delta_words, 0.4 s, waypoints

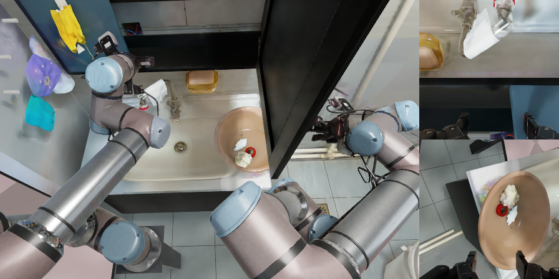R 337 780 448, -47 83 32, -80 -55 24, 54. L -263 618 655, -2 59 81, -100 -1 -2, 72. Camera 1008, -2 88 48, 100 2 0

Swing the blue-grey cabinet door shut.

R right 0 tipaway 0 open 1 L right 1 up 5 away 1 tipaway 0 open 1
